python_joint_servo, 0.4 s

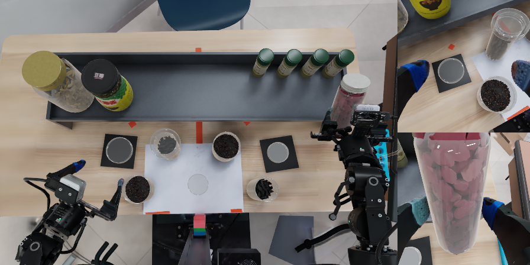R joints -20 46 16 103 38 -5 -30, 327 -350 215, 85 -17 -50, -11 -98 15, 57. L joints 64 -41 -29 120 -38 -23 3, 200 223 204, 78 -39 -50, -45 -89 -1, 94. Camera 153 -7 848, 20 0 -98, -3 -100 -1
right.servo_j([-0.349, 0.803, 0.286, 1.806, 0.655, -0.080, -0.529])
right.gripper.move(0.057)
left.servo_j([1.124, -0.708, -0.510, 2.092, -0.655, -0.402, 0.053])
left.gripper.move(0.094)

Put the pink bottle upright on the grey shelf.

right.servo_j([-0.161, 0.675, 0.151, 1.573, 0.578, -0.047, -0.191])
right.gripper.move(0.042)
left.gripper.move(0.095)
